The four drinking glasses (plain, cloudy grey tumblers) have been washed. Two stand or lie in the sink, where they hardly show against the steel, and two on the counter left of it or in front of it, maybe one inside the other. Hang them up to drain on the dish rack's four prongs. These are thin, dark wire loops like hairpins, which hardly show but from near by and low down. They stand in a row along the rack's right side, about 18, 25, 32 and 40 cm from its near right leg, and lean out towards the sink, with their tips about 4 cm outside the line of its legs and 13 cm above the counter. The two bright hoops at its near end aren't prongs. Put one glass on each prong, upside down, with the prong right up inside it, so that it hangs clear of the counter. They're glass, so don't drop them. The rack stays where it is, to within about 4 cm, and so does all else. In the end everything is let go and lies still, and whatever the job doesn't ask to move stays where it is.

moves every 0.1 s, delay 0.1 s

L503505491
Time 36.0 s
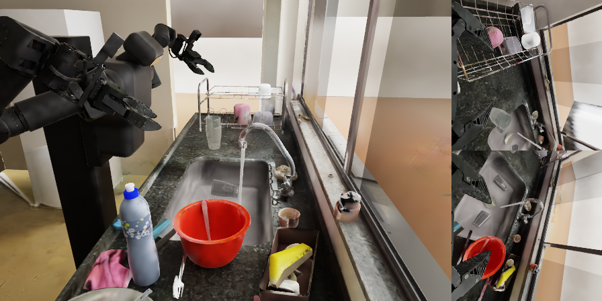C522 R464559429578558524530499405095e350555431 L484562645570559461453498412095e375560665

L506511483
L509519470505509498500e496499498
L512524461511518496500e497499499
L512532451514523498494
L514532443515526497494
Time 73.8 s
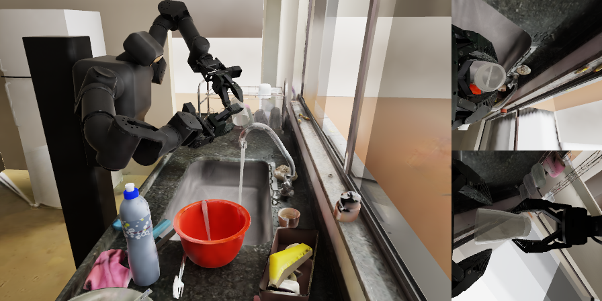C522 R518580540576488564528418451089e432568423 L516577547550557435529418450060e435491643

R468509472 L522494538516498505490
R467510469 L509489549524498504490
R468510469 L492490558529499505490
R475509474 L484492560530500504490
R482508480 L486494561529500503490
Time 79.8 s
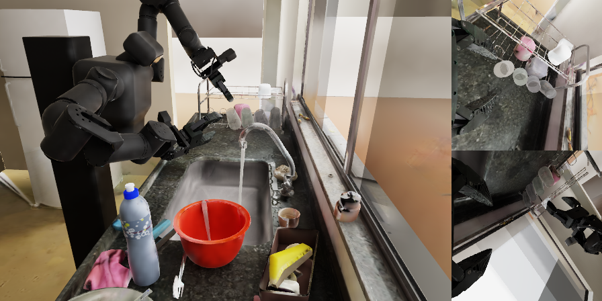C522 R499584524576488564529418451089e409558413 L505582608543577548542531414075e425475616

done
